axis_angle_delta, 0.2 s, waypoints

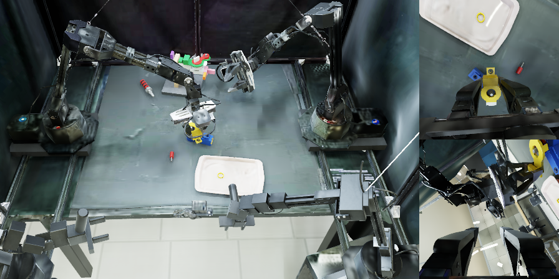R 58 -108 200, -79 62 6, -35 -36 -86, 31. L -45 7 71, -24 -10 -97, -40 92 0, 34. Camera -883 -16 1017, 65 -2 -76, -2 -100 0

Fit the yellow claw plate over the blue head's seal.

right position: 0.0 0.0 0.0; rotation: -0.57 0.66 -0.48 0.1; gripper: 3.2
left position: 0.1 0.1 -0.1; rotation: 0.21 -0.28 0.93 0.2; gripper: 0.0
